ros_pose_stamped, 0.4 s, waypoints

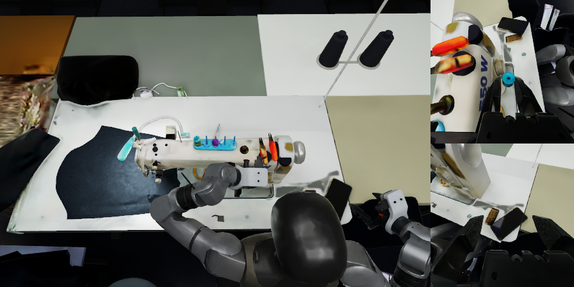R 162 -278 184, 72 32 -61, 37 -93 -5, 82. L 216 37 202, 15 -64 -75, -97 5 -24, 20. Camera -24 157 937, 45 0 -90, 0 -100 0
right_pose: {position: {x: 0.1617, y: -0.2781, z: 0.1842}, orientation: {x: -0.883, y: -0.160, z: -0.429, w: 0.105}}
right_gripper: {position: 0.0822}
left_pose: {position: {x: 0.2161, y: 0.0371, z: 0.2016}, orientation: {x: 0.614, y: -0.707, z: 0.311, w: 0.164}}
left_gripper: {position: 0.0196}

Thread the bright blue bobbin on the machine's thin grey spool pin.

right_pose: {position: {x: 0.1618, y: -0.2781, z: 0.1843}, orientation: {x: -0.883, y: -0.160, z: -0.429, w: 0.105}}
left_pose: {position: {x: 0.2781, y: 0.1299, z: 0.2869}, orientation: {x: 0.676, y: -0.532, z: 0.481, w: 0.168}}
left_gripper: {position: 0.0000}
